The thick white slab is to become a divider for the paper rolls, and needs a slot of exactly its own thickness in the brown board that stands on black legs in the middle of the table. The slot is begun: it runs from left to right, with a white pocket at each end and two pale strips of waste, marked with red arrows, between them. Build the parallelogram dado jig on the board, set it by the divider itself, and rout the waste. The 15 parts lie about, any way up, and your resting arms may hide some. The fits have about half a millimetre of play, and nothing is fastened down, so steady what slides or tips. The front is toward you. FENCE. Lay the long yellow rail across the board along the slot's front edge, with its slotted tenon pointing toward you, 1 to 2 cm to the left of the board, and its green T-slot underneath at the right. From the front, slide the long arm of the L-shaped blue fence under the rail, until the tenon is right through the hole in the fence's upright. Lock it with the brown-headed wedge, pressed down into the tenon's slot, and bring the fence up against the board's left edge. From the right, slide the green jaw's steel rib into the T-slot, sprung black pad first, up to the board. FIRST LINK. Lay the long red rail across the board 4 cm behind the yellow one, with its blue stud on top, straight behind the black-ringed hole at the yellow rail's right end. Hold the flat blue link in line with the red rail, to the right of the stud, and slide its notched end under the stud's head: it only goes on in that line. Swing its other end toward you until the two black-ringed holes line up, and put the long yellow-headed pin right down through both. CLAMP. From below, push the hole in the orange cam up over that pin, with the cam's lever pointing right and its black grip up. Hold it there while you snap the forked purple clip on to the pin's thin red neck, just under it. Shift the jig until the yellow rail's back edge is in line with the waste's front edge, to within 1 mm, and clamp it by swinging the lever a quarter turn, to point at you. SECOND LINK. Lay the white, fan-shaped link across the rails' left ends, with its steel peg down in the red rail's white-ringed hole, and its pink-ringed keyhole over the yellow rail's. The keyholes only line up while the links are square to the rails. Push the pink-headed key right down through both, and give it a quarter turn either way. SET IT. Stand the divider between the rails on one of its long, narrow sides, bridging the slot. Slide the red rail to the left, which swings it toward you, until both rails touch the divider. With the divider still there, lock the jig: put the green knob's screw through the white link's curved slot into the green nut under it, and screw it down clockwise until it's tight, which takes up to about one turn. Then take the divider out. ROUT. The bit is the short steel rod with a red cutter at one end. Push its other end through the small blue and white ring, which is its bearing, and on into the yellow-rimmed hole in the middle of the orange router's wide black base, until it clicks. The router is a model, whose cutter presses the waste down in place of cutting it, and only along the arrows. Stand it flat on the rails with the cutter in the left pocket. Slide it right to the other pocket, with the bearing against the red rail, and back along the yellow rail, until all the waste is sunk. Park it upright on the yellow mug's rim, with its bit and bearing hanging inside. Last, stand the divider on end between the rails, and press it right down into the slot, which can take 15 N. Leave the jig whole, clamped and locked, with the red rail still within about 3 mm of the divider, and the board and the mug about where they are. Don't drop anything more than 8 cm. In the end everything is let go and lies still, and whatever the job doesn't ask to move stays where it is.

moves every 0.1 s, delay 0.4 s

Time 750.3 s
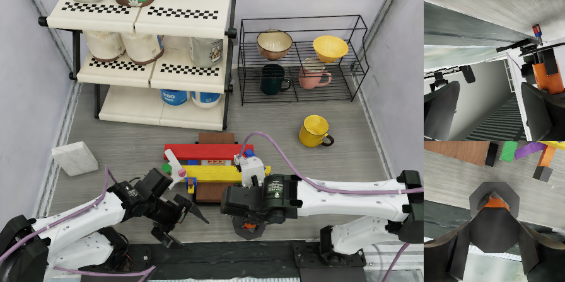C558 R524705319490586550597496525058 L489720306566572480550476583080

R499497501
R499498501
R499498501
R499498501
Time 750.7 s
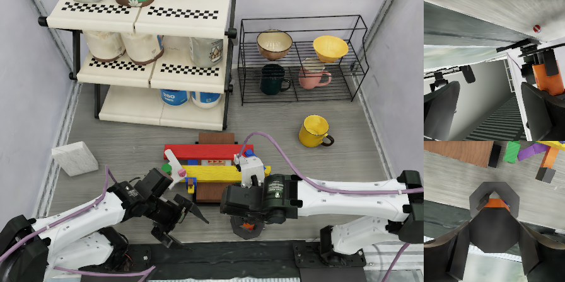C558 R523705319489586550597497525058 L489720306566572480550476583080

R499498501
R499498501
R499498501
R499498501
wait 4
